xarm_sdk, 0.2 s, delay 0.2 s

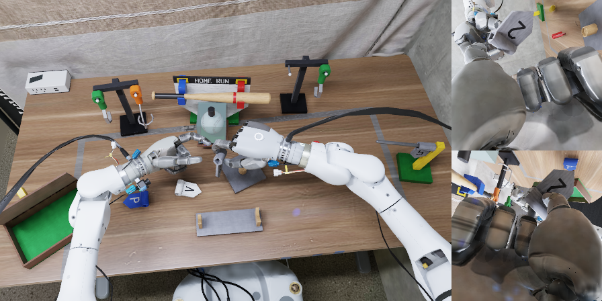R 523 27 233, 26 58 -77, -61 -52 -59, 20, tips -47 -145 238, -45 -174 238, -21 -138 141, 0 -139 138, 20 -145 131. L 539 74 227, -40 -91 4, 80 -37 -46, 65, tips -59 123 237, -58 201 237, -21 140 139, 0 142 135, 20 148 127. Camera 115 69 1030, 47 -6 -88, -13 -99 0
right.set_servo_cartesian([522.6, 27.4, 233.3, -142.5, 12.8, -40.1])
right.set_gripper_position(178)
right.move_thumb(-47.1, -145.3, 237.6)
right.move_index(-45.2, -173.8, 238.0)
right.move_middle(-20.6, -137.7, 140.9)
right.move_ring(0.3, -139.1, 137.9)
right.move_little(20.0, -145.0, 130.7)
left.set_servo_cartesian([539.0, 74.2, 227.3, -85.1, 62.2, 160.6])
left.set_gripper_position(591)
left.move_thumb(-59.4, 123.2, 236.9)
left.move_index(-58.3, 200.6, 236.9)
left.move_middle(-20.5, 139.9, 139.5)
left.move_ring(0.3, 141.7, 135.5)
left.move_little(19.5, 147.8, 127.1)

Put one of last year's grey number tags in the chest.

right.set_servo_cartesian([524.2, 26.3, 232.9, -142.6, 12.8, -40.4])
right.set_gripper_position(0)
right.move_thumb(-47.2, -145.1, 237.7)
right.move_index(-45.1, -173.7, 237.9)
left.set_servo_cartesian([535.4, 66.6, 226.9, -84.4, 62.4, 160.9])
left.set_gripper_position(615)
left.move_thumb(-59.4, 123.3, 236.9)
left.move_index(-58.2, 200.4, 236.9)
left.move_middle(-20.6, 140.0, 139.4)
